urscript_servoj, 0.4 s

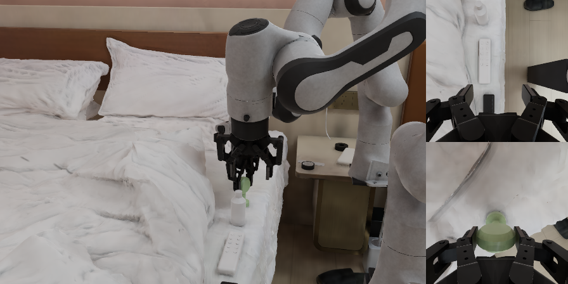R joints 15 18 24 -130 -12 145 33, 408 10 141, -1 0 -100, -50 -87 1, 49. L joints -1 -35 12 -152 -9 115 58, 347 354 335, 0 -27 -96, -100 -1 0, 68. Camera 238 1247 734, 20 -92 -34, -98 -21 0
servoj([0.2671, 0.3104, 0.4215, -2.2678, -0.2052, 2.5310, 0.5766]) # right
rq_move(108) # right
servoj([-0.0124, -0.6111, 0.2090, -2.6588, -0.1625, 2.0153, 1.0086]) # left
rq_move(51) # left

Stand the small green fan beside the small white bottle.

servoj([0.2695, 0.3059, 0.4199, -2.2713, -0.2128, 2.5366, 0.5840]) # right
rq_move(55) # right
